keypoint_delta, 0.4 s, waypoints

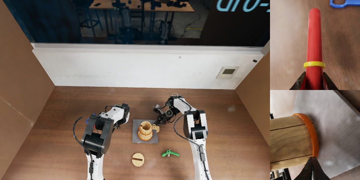R 144 848 433, -76 55 -36, 45 83 31, 0. L -197 829 400, -67 74 5, 28 19 94, 18. Camera 889, 1 75 66, 100 -1 0

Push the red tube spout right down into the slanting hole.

R500500500 L509441504513509495511510536
